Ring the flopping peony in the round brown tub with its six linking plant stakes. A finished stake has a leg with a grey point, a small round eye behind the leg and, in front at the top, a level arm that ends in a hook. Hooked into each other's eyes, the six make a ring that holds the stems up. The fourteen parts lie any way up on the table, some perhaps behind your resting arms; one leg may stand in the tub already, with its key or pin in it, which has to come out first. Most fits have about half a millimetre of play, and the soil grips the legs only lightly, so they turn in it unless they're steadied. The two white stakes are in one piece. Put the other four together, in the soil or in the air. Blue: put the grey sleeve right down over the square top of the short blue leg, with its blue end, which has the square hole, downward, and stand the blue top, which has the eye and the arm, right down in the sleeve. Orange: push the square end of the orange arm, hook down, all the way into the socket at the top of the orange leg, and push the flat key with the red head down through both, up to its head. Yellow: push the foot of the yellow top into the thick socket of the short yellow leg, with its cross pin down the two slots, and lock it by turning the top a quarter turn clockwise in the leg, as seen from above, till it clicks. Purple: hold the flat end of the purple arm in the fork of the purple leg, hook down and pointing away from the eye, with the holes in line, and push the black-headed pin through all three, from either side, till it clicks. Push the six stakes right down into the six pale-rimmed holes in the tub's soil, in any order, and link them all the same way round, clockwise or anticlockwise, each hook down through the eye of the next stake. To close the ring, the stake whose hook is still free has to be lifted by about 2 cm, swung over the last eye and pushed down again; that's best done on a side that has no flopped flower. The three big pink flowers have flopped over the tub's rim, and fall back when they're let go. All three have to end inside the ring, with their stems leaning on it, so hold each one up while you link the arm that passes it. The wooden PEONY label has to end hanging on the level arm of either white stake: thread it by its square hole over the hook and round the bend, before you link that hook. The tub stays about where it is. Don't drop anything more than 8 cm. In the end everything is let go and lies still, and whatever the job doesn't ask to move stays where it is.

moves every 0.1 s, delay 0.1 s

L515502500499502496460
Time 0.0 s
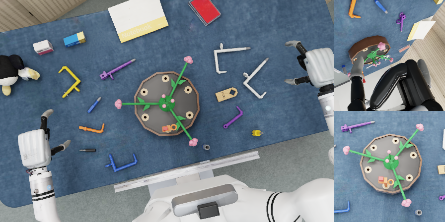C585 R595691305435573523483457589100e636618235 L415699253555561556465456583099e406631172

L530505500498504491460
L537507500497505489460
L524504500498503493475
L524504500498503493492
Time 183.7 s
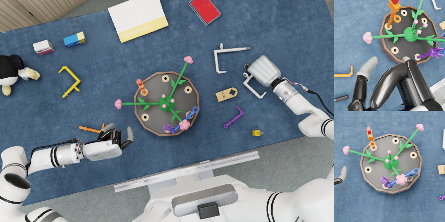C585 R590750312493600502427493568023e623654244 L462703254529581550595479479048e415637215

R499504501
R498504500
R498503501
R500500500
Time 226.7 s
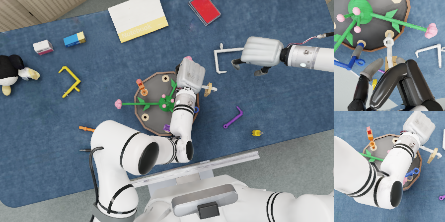C585 R567698302490589456406506534049e599602264 L519709293525597493528500596024e484608242

R507500504503504501500
R507499503502503501500
R507500503501503501500
R507500503502503500500
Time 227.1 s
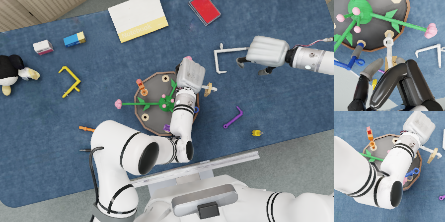C585 R570699303487590459408504538049e602602263 L519709293525597493528500596024e484608242

R506499503502503500500
R504499502
R502500502
hold
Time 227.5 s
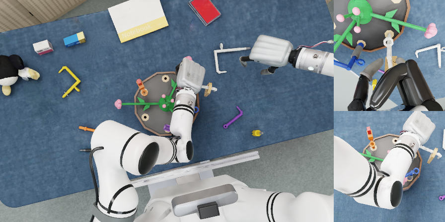C585 R572699303485591461409503541049e603602263 L519709293525597493528500596024e484608242

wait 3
L501503500500497500500
L502505500500494501500
L503504498500497501500
L503504498500497500500
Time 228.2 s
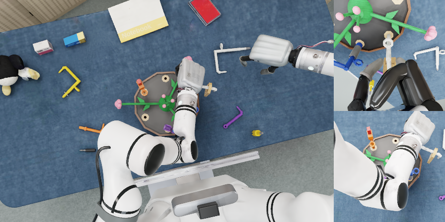C585 R572699304485591461409503541049e603602263 L519710293525597494524500597024e487610241

L502506499500495500500
L502505499
L502505499
L502505499
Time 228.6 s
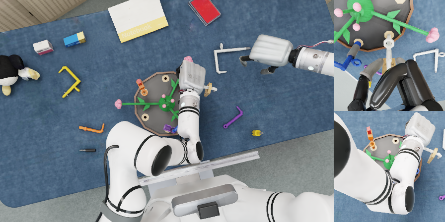C585 R572699304485591461409503541049e603602263 L520712293525597496519499598024e490612241

L501504499
L502504499
L502506500
L502505499
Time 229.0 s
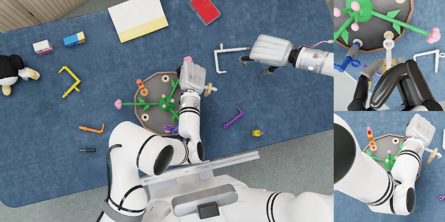C585 R572699304485591461409503541049e603602263 L520714293525597496519499598024e491613241

L501503500
L501504500
L501504499
L500503499
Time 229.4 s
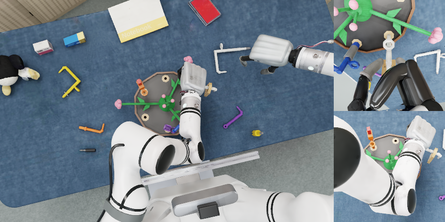C585 R572699304485591461409503541049e603602263 L521715293525597496520500598024e491615241

hold
hold
hold
hold
L500500500500499500478
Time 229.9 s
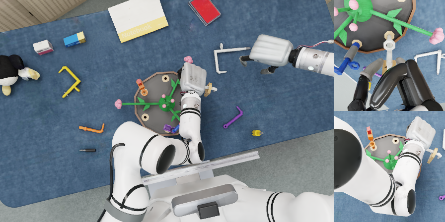C585 R572699304485591461409503541049e603602263 L521716293525597495520500598024e491615241

L500500500500499500478
L501500500500500500495
L501500500500500500495
L501500500500500500495
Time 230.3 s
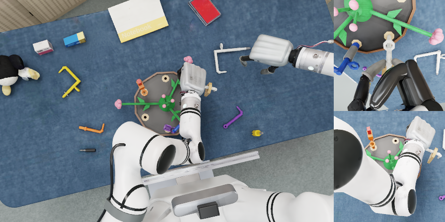C585 R572699304485591461409503541049e603602263 L521716293525597496519499598010e491615241

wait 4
L500496500
L500491500
L500488500
L500488500
L500493500500508500495
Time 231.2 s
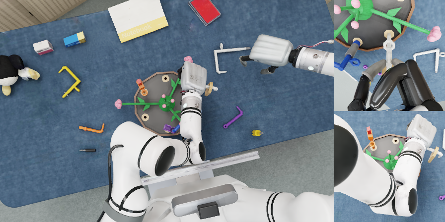C585 R572699304485591461409503541049e603602263 L521713293525597496519499598010e490613241

L499497500500515500495
L499499500499518500495
L499500500500518500495
L499500500500518500495
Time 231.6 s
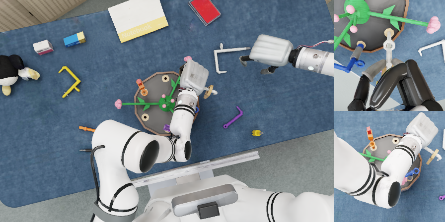C585 R572699304485591461409503541049e603602263 L521711293523597491539500592010e483610242

L499500500500518500495
L498499500500517500495
L498500500500517500495
L498500500500518500495
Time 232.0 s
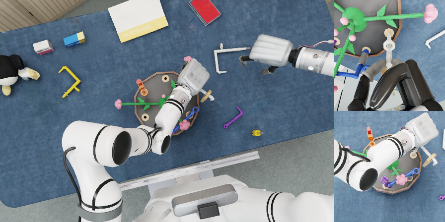C585 R572699304485591461409503541049e603602263 L521711293520597485561500579010e470610244

L498500499500518500495
L499500499500518500495
L499500500500518500495
L498500500500518501495
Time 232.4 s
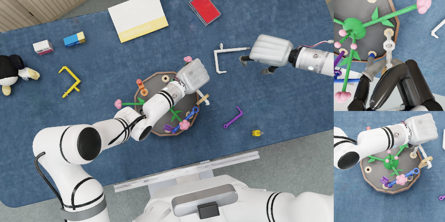C585 R572699304485591461409503541050e603602263 L521711293517597480579499561010e457612243

L498500500501518501495
L497501501502519502495e493508499
L498502500503521502495
L498501500504521502495
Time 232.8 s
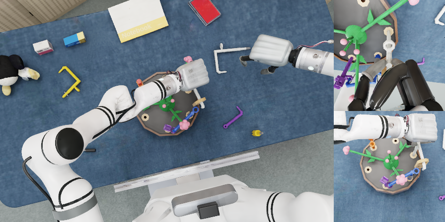C585 R572699304485591461409503541050e603602263 L521711293512596475591499541010e450617242

L498501499503520501495
L498501500501512501495
L499501500501504501495
hold
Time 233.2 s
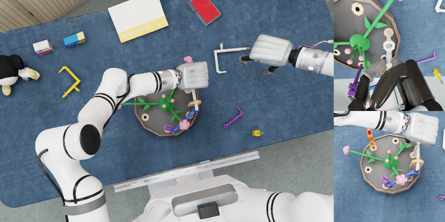C585 R572699304485591461409503541050e603602263 L521711292506597475598499521010e456619244

L498501501
L498500501
L498500501
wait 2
L499501501499499500495
L500502501498498500495
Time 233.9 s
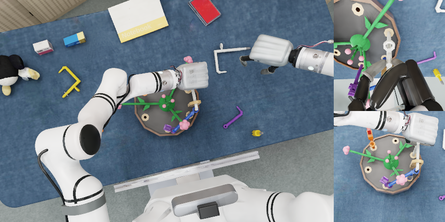C585 R572699304485591461409503541050e603602263 L521711292506597475598499521010e456619244

L500503501
L500505500
L500504499
L500503499
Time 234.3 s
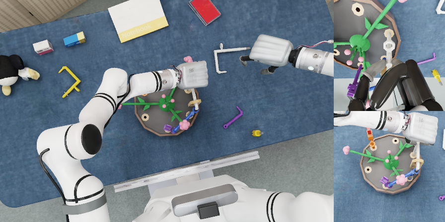C585 R572699304485591461409503541050e603602263 L521712293506596474597500523010e456619244

L500503499
L501504499
L501504499
L500503499
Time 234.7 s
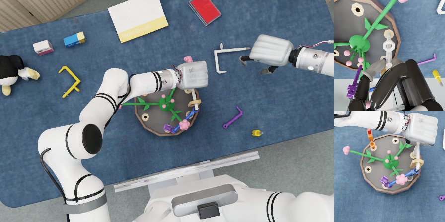C585 R572699304485591461409503541050e603602263 L521713293506596474597500523010e457620245

L500503499
L500503499
L500504499
L501505499
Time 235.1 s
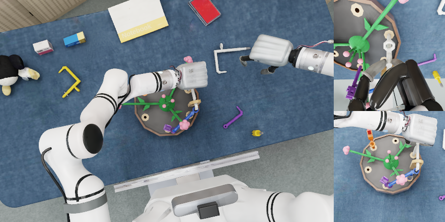C585 R572699304485591461409503541050e603602263 L521714293506596474597500523010e457621245

L501505499
L500504499
L500503499
L500503499
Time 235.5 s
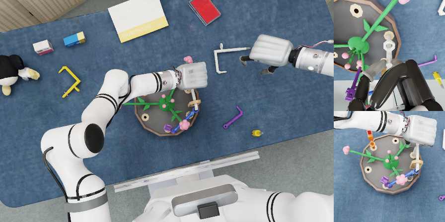C585 R572699304485591461409503541050e603602263 L521715293506596474597500523010e457622245

L500503499
L500503499
L500503499
L500500500
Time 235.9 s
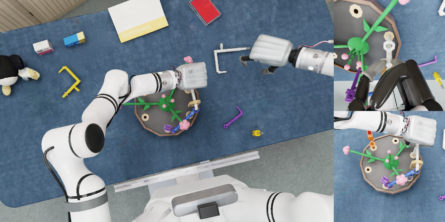C585 R572699304485591461409503541050e603602263 L521716293507596474597499523010e457623245

hold
hold
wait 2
R500500500500500500471 L500500500500500500524
R500500500500500500471 L500500500500500500524
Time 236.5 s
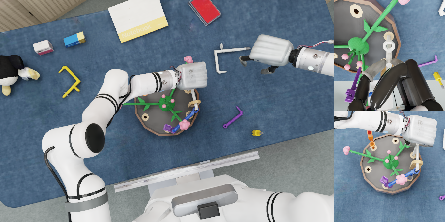C585 R572699304485591461409503541045e603602263 L521716293506596474597500523011e457623245

R500500500500500500489 L500500500500500500513
L501500499500500500505
hold
hold
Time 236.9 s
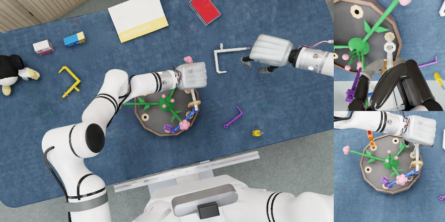C585 R572699304485591461409503541025e603602263 L520716293506596474597500523023e457623245

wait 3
R499511508500507501500 L500493502
R497523516500514503500 L499486503
R496530517499518504500 L493478503500499499500
R495529518499518504500 L489473502
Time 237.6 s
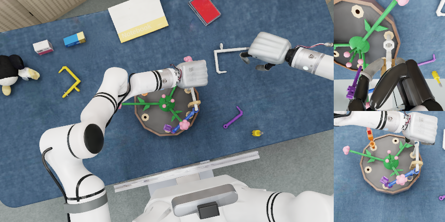C585 R571704309478591464415500552025e604606264 L520712294507596474597499523023e456620244

R495525516499516503500 L477481498501496498500
R495522513499513503500 L469491492501495496500
R496519511499512503500 L466498490499493496500
R497520511499512502500 L468496492500494496500
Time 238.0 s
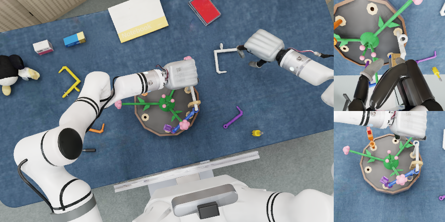C585 R570714315468590470428497569025e605614266 L511706292511596475596496528023e448614241

R496520512499512502500 L467496490500494496500
R496519510499511503500 L467497491500494496500
R496519511499512503500 L467497491499493496500
R497521513499513502500 L466497490500493496500
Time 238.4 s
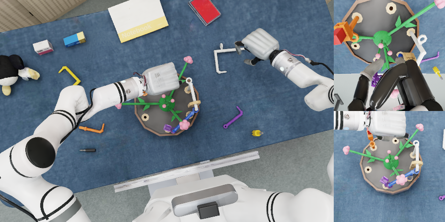C585 R569721321461589476441495580025e604621267 L498704288519596477593491536023e436613236

R496519512499512503500 L467498490500494497500
R496519512500512503500 L467498490500494496500
R496521512500512502500 L466497490500494496500
R495520511499511503500 L468498489500495497500
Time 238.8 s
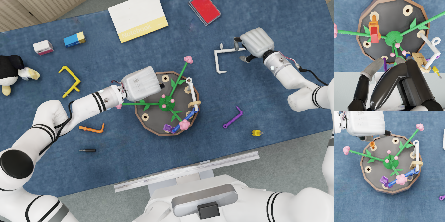C585 R568729327455588484456494590025e602629268 L484703285526594479589485544023e428613229

R496519511499511503500 L469498489500495496500
R497520513500512502500 L466498489500494496500
R496520511499512503500 L467498490500494497500
R496520511499512503500 L468498490500494497500
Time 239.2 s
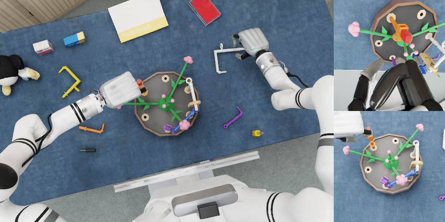C585 R567736332450586492472493596025e598638268 L471702280532593482584481551023e421614223

R496519512500512502500 L468498490500494496500
R495518510500511503500 L469499490500495497500
R495511506499506502500 L482499493500497498500
R497505501 L486499494500498498500
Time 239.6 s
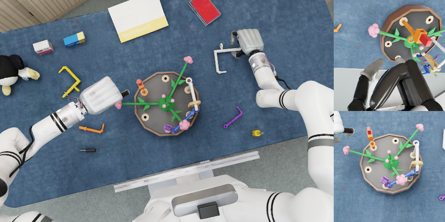C585 R566743337447584500487492599025e593646267 L459701277537592485579477557023e416616217

L485499495500498498500
L484500495500497499500
L489500495
L490500496500498499500
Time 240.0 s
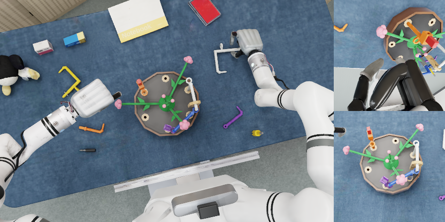C585 R566744337446584500488493599025e593647267 L454701275540591487577475559023e415617215

L491500496
L492500497499499498500
L493500497
L494501496500499499500
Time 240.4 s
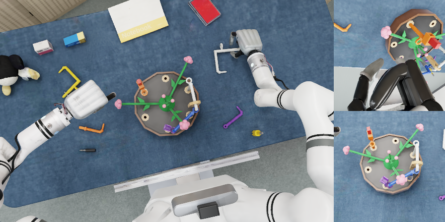C585 R566744337446584500488493599025e592647267 L450700275542590488575474561023e414618213

L495501496
L497501498
hold
hold
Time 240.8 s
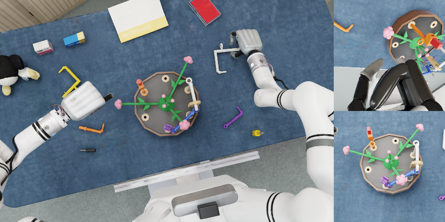C585 R566744337446584500488493599025e592647267 L449700274542590488574473561023e413619212

hold
R500502500
R499505500
R499506500
R499507499
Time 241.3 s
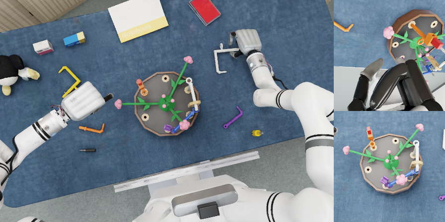C585 R565745337446584500488492599025e592648267 L449700274542590488574473561023e413619212

R499508500
R499507499
R499507499
R499507500
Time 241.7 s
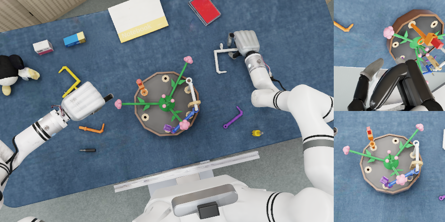C585 R564747337446584500488493599025e591651266 L449700274542590488574473561023e413619212

R499507499
R500506499
R500505499
R500504499
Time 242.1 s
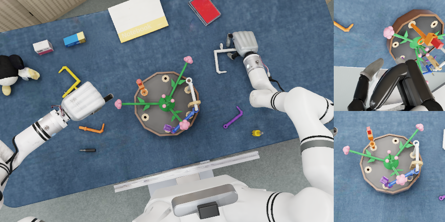C585 R564750337446584500488493599025e590653265 L449700273542590488574473561023e413619212

R500504499
R500503499
hold
hold
